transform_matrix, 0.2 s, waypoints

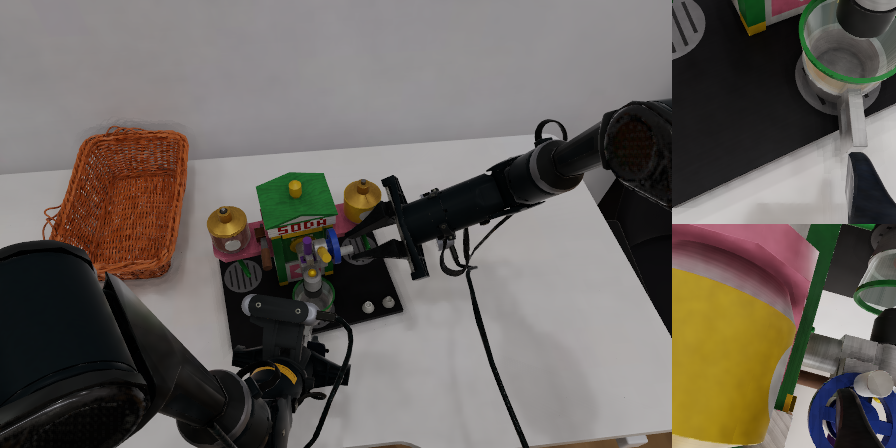R 386 -79 140, 4 86 -50, -92 -16 -35, 25. L 278 12 71, 67 -20 -71, -28 -96 0, 21. Camera 8 -5 695, 60 -7 -80, -11 -99 0
right matrix: 0.381 -0.924 0.041 0.386 -0.476 -0.158 0.865 -0.079 -0.792 -0.349 -0.500 0.140; gripper: 0.025
left matrix: 0.685 -0.281 0.672 0.278 -0.199 -0.960 -0.198 0.012 0.701 0.002 -0.713 0.071; gripper: 0.021

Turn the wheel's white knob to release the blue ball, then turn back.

right matrix: 0.373 -0.926 0.057 0.387 -0.489 -0.143 0.861 -0.070 -0.789 -0.349 -0.506 0.134; gripper: 0.024
left matrix: 0.686 -0.276 0.673 0.278 -0.197 -0.961 -0.194 0.012 0.700 0.001 -0.714 0.071; gripper: 0.022
